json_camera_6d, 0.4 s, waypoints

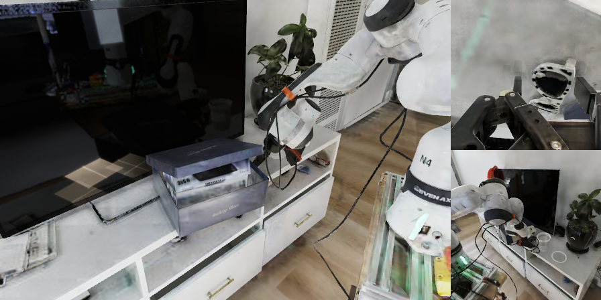R 116 54 1209, -49 60 63, -44 45 -78, 60. Camera 686, 0 -86 -51
{"arm": {"position": [0.116, 0.054, 1.209], "rotation": [0.749, 0.661, -0.044, -0.443, 0.450, -0.776], "gripper": 0.060}}

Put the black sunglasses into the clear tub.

{"arm": {"position": [0.110, 0.061, 1.210], "rotation": [0.758, 0.651, -0.042, -0.433, 0.454, -0.779], "gripper": 0.060}}
